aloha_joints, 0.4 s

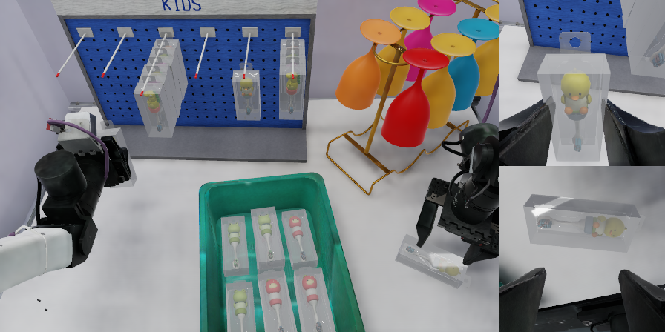R joints -7 86 59 -56 0 18, 243 -323 91, 14 -2 -99, -43 -90 -4, 71. L joints 2 80 29 46 -1 -5, 411 309 174, 100 2 -9, 3 -100 9, 48. Camera -122 -4 751, 65 5 -76, 2 -100 -4
[0.032, 1.396, 0.500, 0.811, -0.010, -0.092, 0.53, -0.130, 1.493, 1.029, -0.986, -0.005, 0.323, 0.79]

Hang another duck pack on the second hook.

[0.059, 1.587, 0.624, 1.213, 0.072, -0.025, 0.38, -0.169, 1.495, 1.048, -1.001, 0.050, 0.675, 0.79]
